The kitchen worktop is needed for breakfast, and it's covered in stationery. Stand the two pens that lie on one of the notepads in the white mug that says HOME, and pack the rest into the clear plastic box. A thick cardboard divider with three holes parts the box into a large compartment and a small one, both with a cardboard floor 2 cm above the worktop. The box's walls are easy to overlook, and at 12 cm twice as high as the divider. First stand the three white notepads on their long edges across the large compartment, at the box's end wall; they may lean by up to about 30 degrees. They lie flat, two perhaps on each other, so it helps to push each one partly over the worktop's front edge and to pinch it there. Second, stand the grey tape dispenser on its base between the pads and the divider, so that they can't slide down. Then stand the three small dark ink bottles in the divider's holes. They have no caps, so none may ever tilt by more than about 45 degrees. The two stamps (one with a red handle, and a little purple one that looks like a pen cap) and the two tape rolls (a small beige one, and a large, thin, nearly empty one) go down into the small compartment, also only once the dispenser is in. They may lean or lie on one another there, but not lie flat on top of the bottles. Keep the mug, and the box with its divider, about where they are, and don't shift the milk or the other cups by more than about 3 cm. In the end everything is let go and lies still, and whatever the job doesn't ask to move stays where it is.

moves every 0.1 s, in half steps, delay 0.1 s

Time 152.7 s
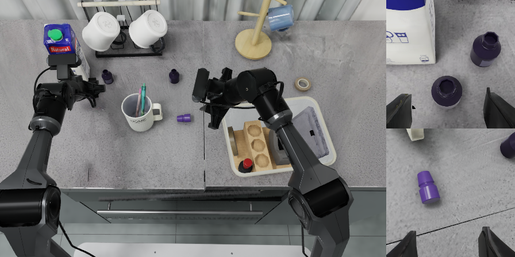C564 R509683358456585528520479596043 L423690378496576564600500507051

R461524508509470504500
R466504505508478507500
R471492502508484509505
R476484498506488510505
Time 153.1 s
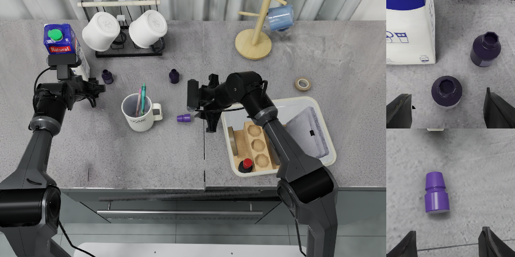C564 R505694360456587521504479598043 L423690378496576564600500507051

R477480497506490510500
R481478495504492511500
R481478495503494510500
R482478492503496510500
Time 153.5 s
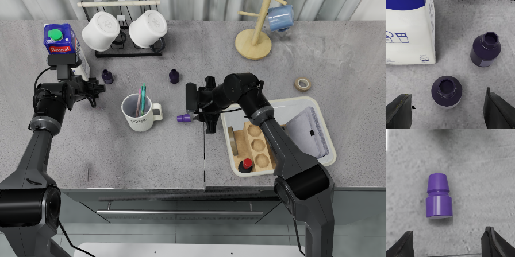C564 R504699360455588518498479598047 L423690378496576564600500507051

R482478492503496510500
R483478494503494510500
R484474493503496510500
R484468493501496511500
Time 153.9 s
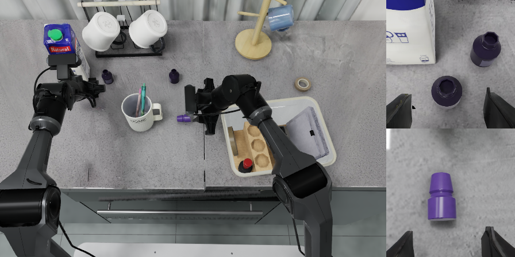C564 R503701360456588517496480598047 L423690378496576564600500507051

R484462493504498511500
R484460493504498511500
R486458492504498511500
R486458492504498511500
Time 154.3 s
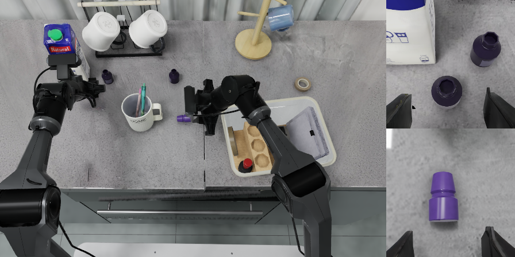C564 R503702360455588516496480598047 L423690378496576564600500507051

R487460493503498510500
R493468495504500507500
R496480497
R499490498
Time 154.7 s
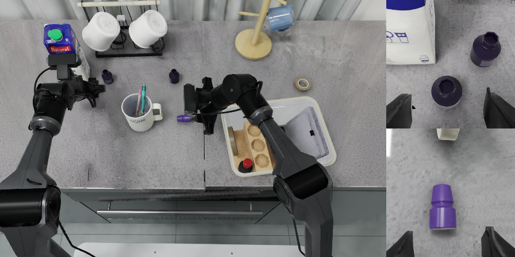C564 R501698359452586517496479598047 L423690378496576564600500507051

hold
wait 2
R487522505
R477536508
R478538510
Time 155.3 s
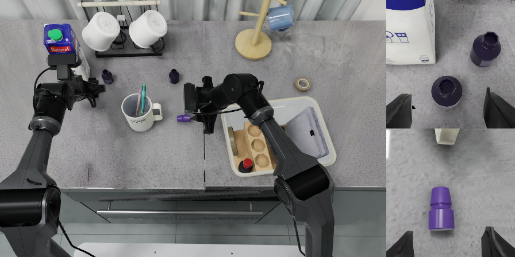C564 R501698360451585518496478597047 L423690378496576564600500507051

R480544509
R484542509
R487540510
R491534509
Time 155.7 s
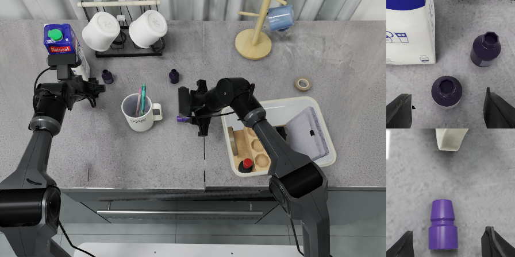C564 R497703360451585517496478598047 L423690378496576564600500507051

R494530506498500497500
R497528504
R499528503
R501526502497500499500
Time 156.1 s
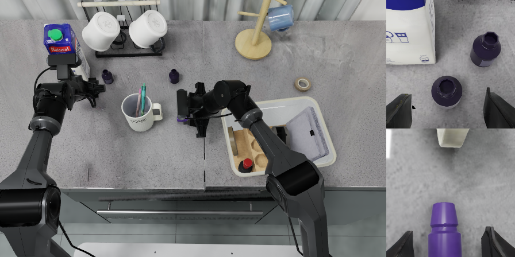C564 R496706360452586516496479598047 L423690378496576564600500507051

R501528502
R501524502496500497500
R502518503
R502514503
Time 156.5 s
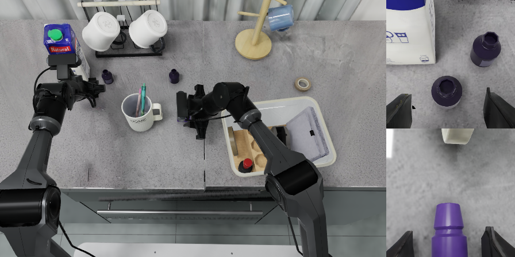C564 R496709360452586515496480598047 L423690378496576564600500507051

R502508503
R502506503
R502506503500502500460
R502506503500502500460
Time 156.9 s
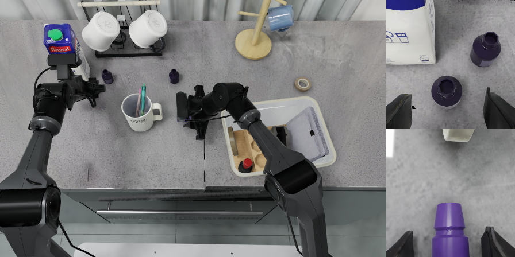C564 R496710360452586515495481598041 L423690378496576564600500507051

R502504503500502500466
R501504502499502498476
R503504501499502498476
R503502501500500500476
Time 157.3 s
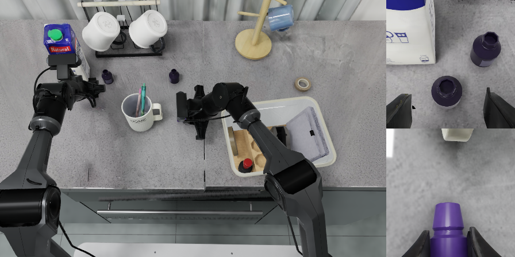C564 R496710360452586515496481598025 L423690378496576564600500507051

hold
hold
hold
hold
R502470499
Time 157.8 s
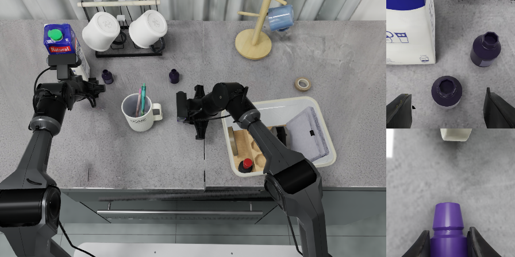C564 R496710360452586515496481598025 L423690378496576564600500507051

R502438499502498499490
R500396516514498504490
R498368533526498510490
R526360527531496510490
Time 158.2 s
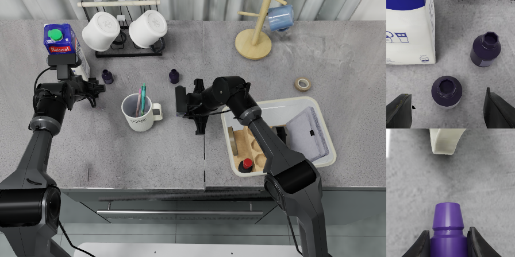C564 R495701362451585518495476597025 L423690378496576564600500507051

R558360513532496507490
R577384494526496501490
R581406480521496500490
R575430470513496499490
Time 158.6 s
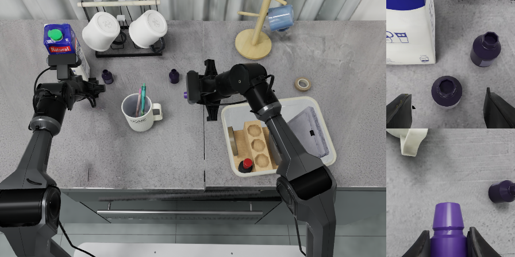C564 R504683365448580530494461592025 L423690378496576564600500507051

R553454475507496501490
R551462469506498499490
R555468460
R567468451505498497490
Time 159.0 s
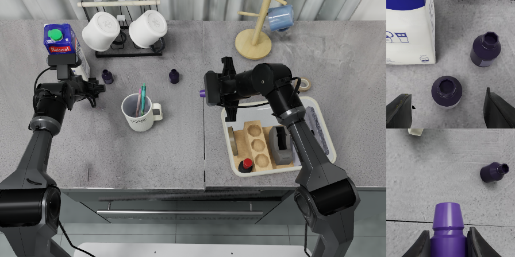C564 R514676361449580533492458590025 L423690378496576564600500507051

R551472464
R551478460506500499490
R552486453503500498490
R561488445
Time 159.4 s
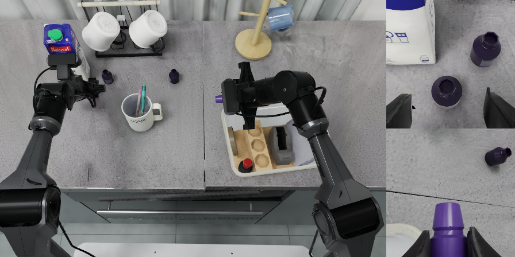C564 R524672353451580535490455589025 L423690378496576564600500507051

R546488463504500500490
R544498459502502499490
R543510451499504498490
R551516444497506499490
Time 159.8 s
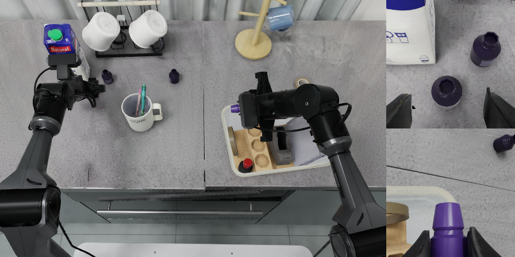C564 R533669345453580537489453588025 L423690378496576564600500507051

R539514460
R529536474492504498490
R522562481484504495490
R516566488484504495490
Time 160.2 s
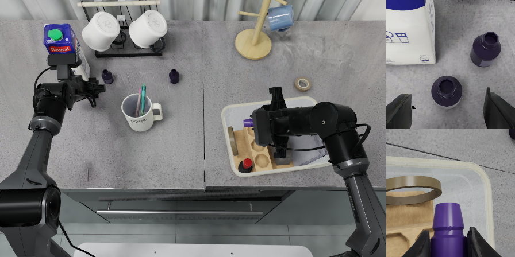C564 R540672336455582536490455589025 L423690378496576564600500507051

R511576496477504492490
R509586504474504490490
R504570507477504492490
R497578506471504493490
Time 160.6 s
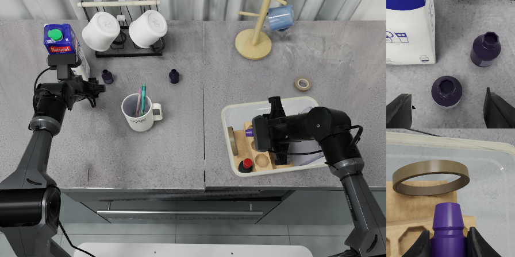C564 R542681334459586530490463592025 L423690378496576564600500507051

R491580505470502492490
R490568503474502494490
R478556501479500496490
R467544498482498496490
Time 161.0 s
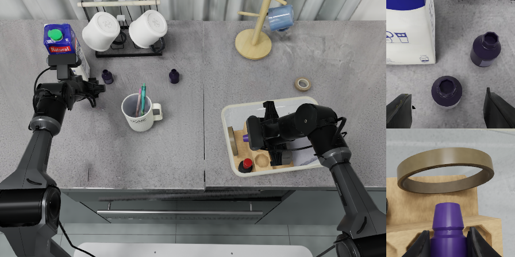C564 R542689335462590521490473596025 L423690378496576564600500507051

R471536498486498496490
R479538500486500496490
R490540503486500496490
R495544503486502496490
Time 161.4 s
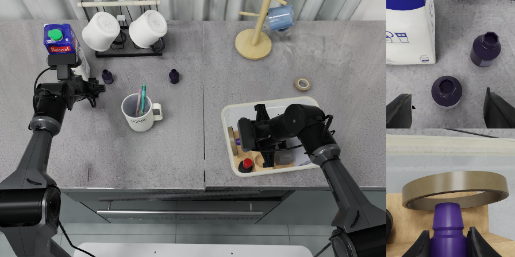C564 R538693334463591517489478597025 L423690378496576564600500507051

R495538503486500496490
R496534500488500495490
R496536497486500496490
R495536496486500496490
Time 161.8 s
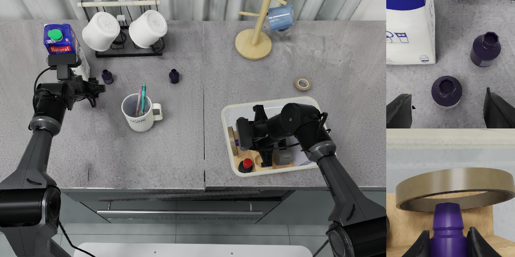C564 R538696335464592515489480597025 L423690378496576564600500507051

R495538496486500496490
R495540496486500496490
R497538495486500496490
R499538494486500496490
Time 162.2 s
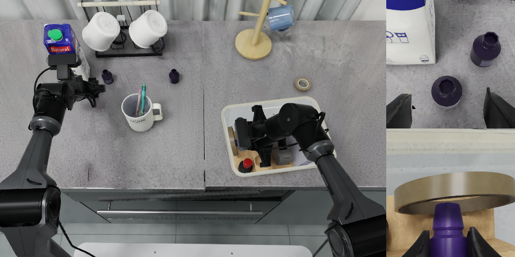C564 R537697335464592514489481597025 L423690378496576564600500507051

R501536493485500494490
R501534493486500496490
R501526493489500497490
R501524493489500497490
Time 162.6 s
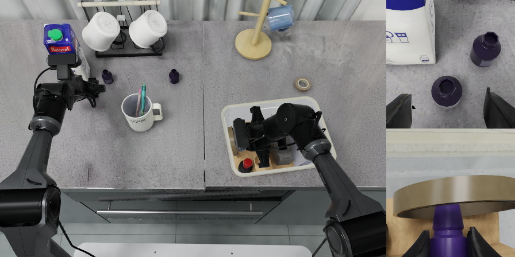C564 R536699335465593512489483598025 L423690378496576564600500507051

R501520493489500497490
R501512493492498498490
R502506495
hold
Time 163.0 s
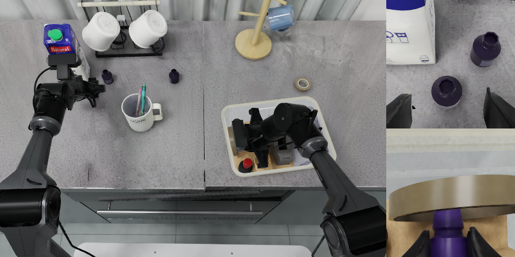C564 R536701335466594510489486598025 L423690378496576564600500507051

hold
hold
hold
hold
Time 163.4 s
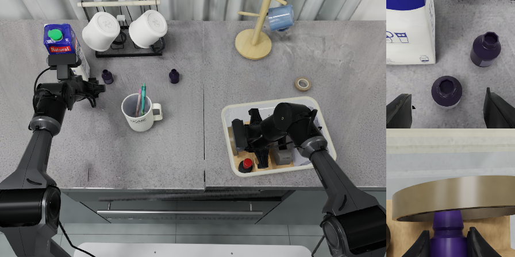C564 R536702334466594508489487599025 L423690378496576564600500507051

hold
hold
R501500502502500499514
R501500502502500499508
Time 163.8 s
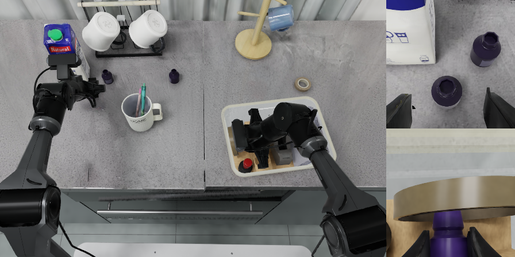C564 R536702334466594508488487598025 L423690378496576564600500507051

R501500502502500499506
hold
hold
hold
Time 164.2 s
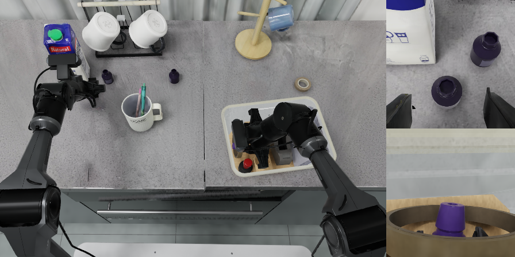C564 R536701334466594508488487598033 L423690378496576564600500507051

R501474497506500503500
R501446493511500508500
R505416484522500511500
R508394477529498516500
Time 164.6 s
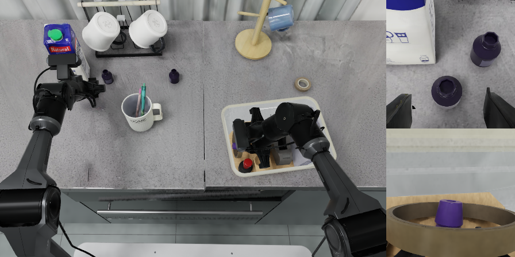C564 R537698334466593511488483598033 L423690378496576564600500507051

R506380483532502521500
R503376489534504524500
R500384532527512533507
R497390577524518539507
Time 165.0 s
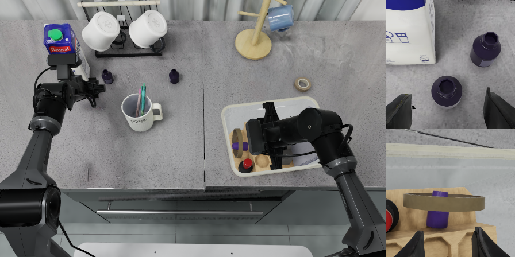C564 R540681332459587526490467594034 L423690378496576564600500507051

R504412597519522538510
R508434596512522534506
R511448590510520531500
R507458570510516526500
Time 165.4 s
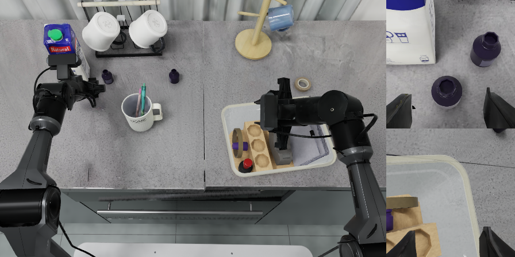C564 R542669345450577539505458591044 L423690378496576564600500507051

R513456568510516526505
R519450574514518529505
R527442586515520531500
R520450569515518526500
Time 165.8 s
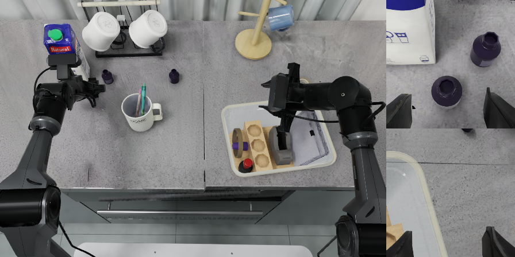C564 R546666355446571544516457589048 L423690378496576564600500507051

R526448568516518528500
R532444569517520530500
R542438580519522530500
R532442565517518527500
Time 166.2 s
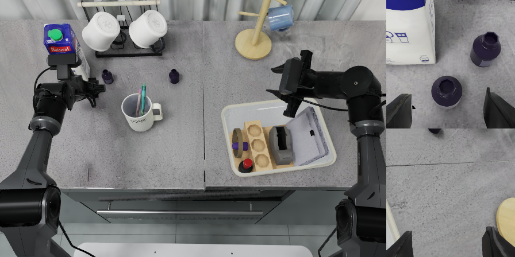C564 R551663363443566549525457587049 L423690378496576564600500507051

R536442560517518527507
R543440561518520529507
R555436565521522529500
R544440553519520526500
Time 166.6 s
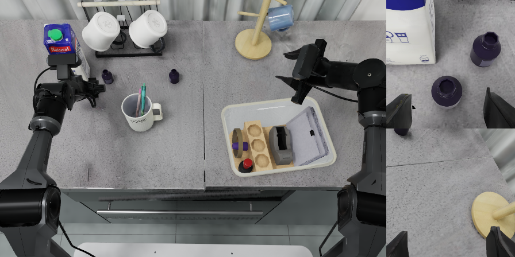C564 R560661374442558558538456582055 L423690378496576564600500507051

R546446550519520526500
R553452550517522527500
R565454555517524530500
R555454545516522525500
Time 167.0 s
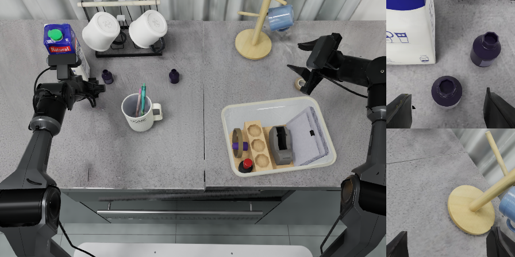C564 R569660381443551565549458576055 L423690378496576564600500507051

R554464539514522524508
R555474536512524525508
R563482538510526526500
R553478532509524525500
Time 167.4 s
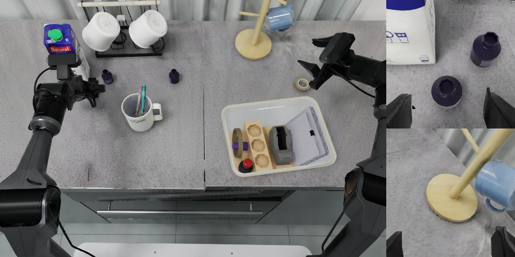C564 R579664387446547570559462571062 L423690378496576564600500507051

R546492525506522524500
R543504519502522524500
R546514518500524525500
R538502515501522522500
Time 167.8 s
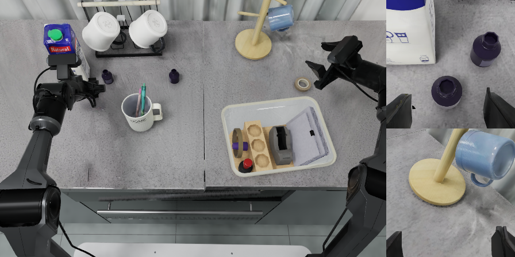C564 R588672391451546574569469566062 L423690378496576564600500507051

R533508509500520521508
R526514506497520520508
R526526501494522522500
R522510502498518517500
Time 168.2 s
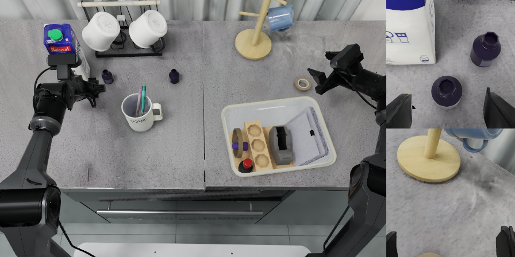C564 R593681391454548574575477562069 L423690378496576564600500507051

R517514497496518518500
R512512493496516518500
R509514491496516518500
R508508493497514515500
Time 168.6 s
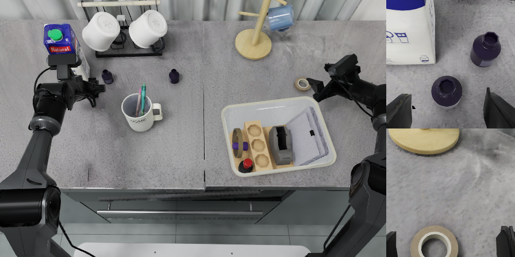C564 R596694389457553573581487557070 L423690378496576564600500507051

R505492497501512513500
R502484499502510512505
R499480498502508512505
R499478498504508511500
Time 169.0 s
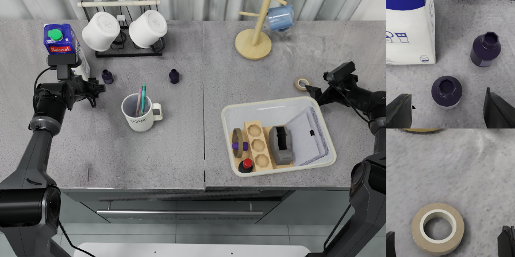C564 R598700387459556572584492554073 L423690378496576564600500507051

R499476498504508511500
R500476500504508511500
R498474501504508511500
R498474501504508511500
